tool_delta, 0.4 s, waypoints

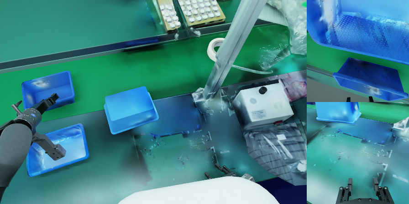R 213 813 122, -55 41 73, 80 0 60, 44. L -381 718 360, -8 66 74, -89 29 -36, 39. Camera 833, 0 90 44, 100 0 0

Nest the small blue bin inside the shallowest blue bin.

R500500500500500500501 L454472515490497509501
